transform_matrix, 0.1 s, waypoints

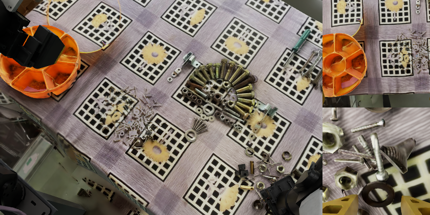R 350 -265 21, 0 1 -100, -46 -89 0, 36. L 269 272 311, 47 0 -88, -2 -100 -1, 94. Camera 154 -91 749, 29 23 -93, 61 -79 0
right matrix: 0.886 -0.463 -0.004 0.350 -0.463 -0.886 0.006 -0.265 -0.006 -0.003 -1.000 0.021; gripper: 0.036
left matrix: 0.883 -0.019 0.469 0.269 -0.021 -1.000 0.000 0.272 0.469 -0.010 -0.883 0.311; gripper: 0.094

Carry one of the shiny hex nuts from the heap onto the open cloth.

right matrix: 0.883 -0.461 0.083 0.352 -0.462 -0.887 -0.005 -0.265 0.076 -0.033 -0.997 0.053
left matrix: 0.883 -0.018 0.469 0.269 -0.021 -1.000 0.001 0.272 0.469 -0.010 -0.883 0.311
